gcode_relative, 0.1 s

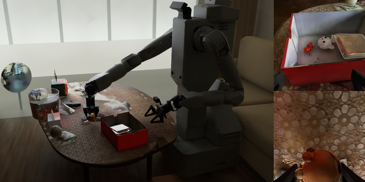R 739 -58 54, 0 1 -100, 100 -7 0, 55. L 438 248 138, 92 2 -40, 2 -100 1, 89. Camera 1034 1712 892, -31 -89 -34, -94 33 0

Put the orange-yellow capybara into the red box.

T1 G91 G1 X0.6 Y-0.9 Z0.6 A0.0 B0.0 C0.0 S48.9
T2 G91 G1 X0.0 Y0.0 Z0.0 A0.0 B0.0 C0.0 S89.3
